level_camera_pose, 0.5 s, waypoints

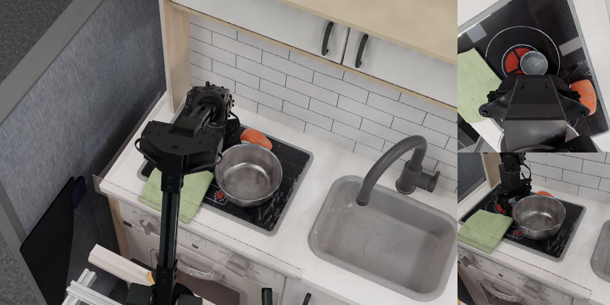R -8 1105 738, 0 100 1, 80 0 60, 47. Camera 1190, 1 83 55, 100 -2 0
R498776434500600501580500560047

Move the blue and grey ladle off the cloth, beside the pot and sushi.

R499777434499600500580501560048
